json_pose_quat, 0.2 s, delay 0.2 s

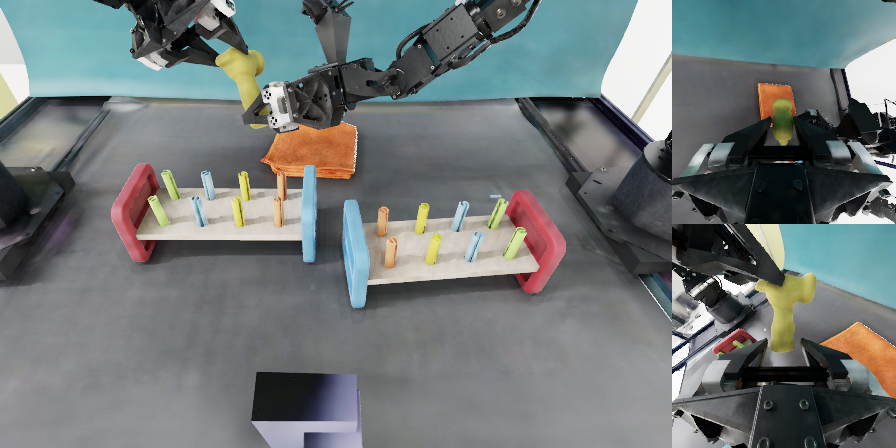R 118 91 117, 32 86 -40, 80 -47 -37, 55. L 163 132 190, 50 -57 -64, -23 -81 54, 36. Camera -392 7 398, 72 -3 -70, -3 -100 2
{"right": {"position": [0.118, 0.091, 0.117], "rotation": [0.400, -0.771, -0.324, -0.374], "gripper": 0.055}, "left": {"position": [0.163, 0.132, 0.190], "rotation": [0.308, 0.906, -0.028, 0.288], "gripper": 0.036}}

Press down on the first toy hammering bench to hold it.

{"right": {"position": [0.099, 0.048, 0.140], "rotation": [0.408, -0.758, -0.340, -0.378]}, "left": {"position": [0.140, 0.139, 0.188], "rotation": [0.276, 0.930, -0.011, 0.243], "gripper": 0.000}}
